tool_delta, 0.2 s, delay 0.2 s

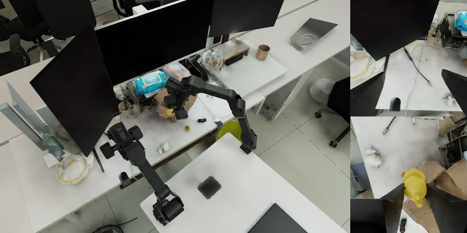R -14 998 749, -38 92 8, -29 -21 93, 29. L -262 930 527, -45 66 60, 80 -2 61, 85. Camera 1230, 0 82 57, 100 0 0

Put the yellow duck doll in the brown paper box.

R486522503500502511494 L500500500
